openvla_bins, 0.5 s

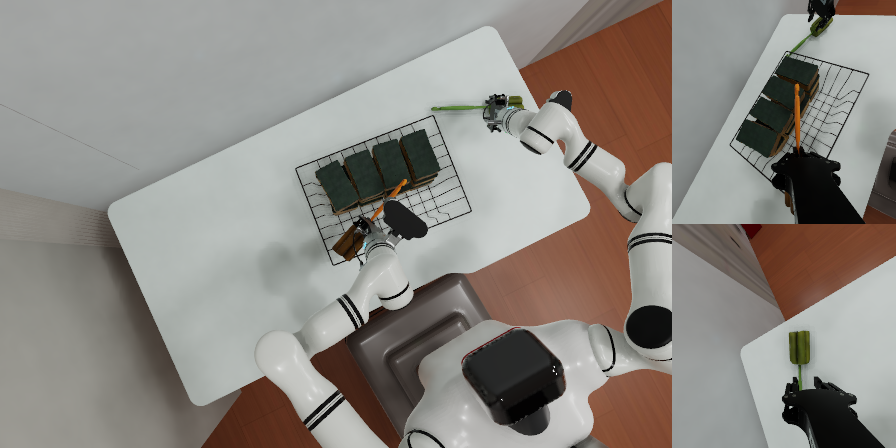R 385 -283 1171, -1 -35 94, 3 94 35, 35. L 76 -2 1083, -5 -32 95, 78 59 23, 4. Camera 1225, 0 -8 -100

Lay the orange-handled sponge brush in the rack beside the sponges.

128 128 128 128 128 128 142 138 117 139 129 121 180 0
